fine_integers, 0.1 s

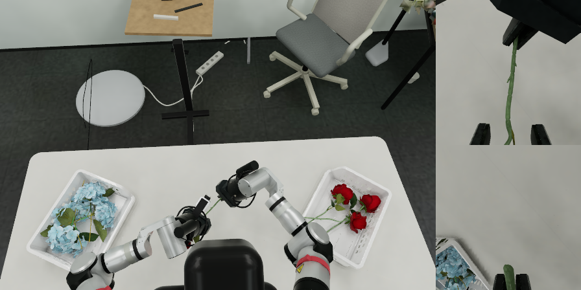R 443 -44 177, 6 49 -87, -65 -64 -41, 5. L 349 39 219, 42 -39 -82, -62 -79 5, 35. Camera 44 -10 1417, 46 -2 -89, -4 -100 0
44341,-4372,17732,-24606,9421,1631,503,34950,3885,21936,26419,-8859,7998,3538

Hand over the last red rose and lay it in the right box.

44361,-4366,17735,-24613,9403,1611,0,34447,4633,22823,26479,-8819,7957,3616
